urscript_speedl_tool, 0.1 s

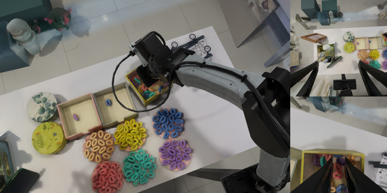R 1 720 310, -30 90 33, 77 3 64, 29. L -377 440 -1, -16 88 45, 95 1 32, 98. Camera 759, 0 96 29, 100 0 0

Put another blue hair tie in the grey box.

speedl(in_tool([0.020, -0.002, 0.024, 0.03, 0.00, -0.12]), a=5) # right
rq_move(178) # right
speedl(in_tool([0.000, 0.000, 0.000, 0.00, 0.00, 0.00]), a=5) # left
rq_move(0) # left
